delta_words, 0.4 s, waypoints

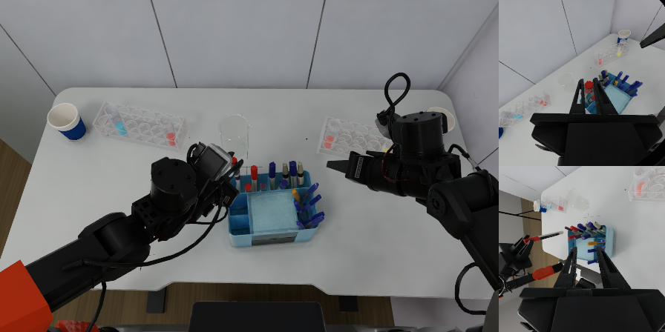R 160 604 300, -57 67 48, 79 61 9, 32. L -35 580 304, 56 30 77, 77 17 -62, 15. Camera 853, -1 89 45, 100 1 0

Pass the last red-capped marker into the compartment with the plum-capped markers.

R right 8 near 5 tipaway 11 ccw 5 tipright 7 open 1 L left 8 down 32 away 4 tipnear 3 ccw 1 close 15
